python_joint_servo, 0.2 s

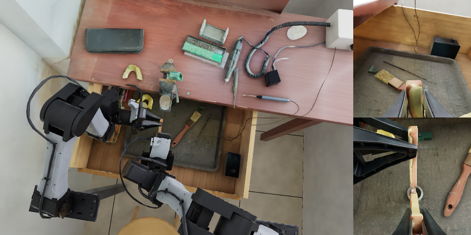R joints 72 127 61 0 40 63, 231 56 -49, 72 11 -69, 4 -99 -11, 9. L joints -14 146 44 72 71 19, 310 70 -51, 5 -98 -17, -98 -8 16, 17. Camera 146 -20 871, 20 3 -98, 15 -99 0
right.servo_j([1.262, 2.209, 1.068, 0.004, 0.706, 1.106])
right.gripper.move(0.009)
left.servo_j([-0.242, 2.548, 0.767, 1.253, 1.234, 0.339])
left.gripper.move(0.017)

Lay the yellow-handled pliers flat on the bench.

right.servo_j([1.276, 2.216, 1.077, 0.039, 0.706, 1.113])
right.gripper.move(0.000)
left.servo_j([-0.250, 2.582, 0.772, 1.288, 1.226, 0.330])
left.gripper.move(0.000)
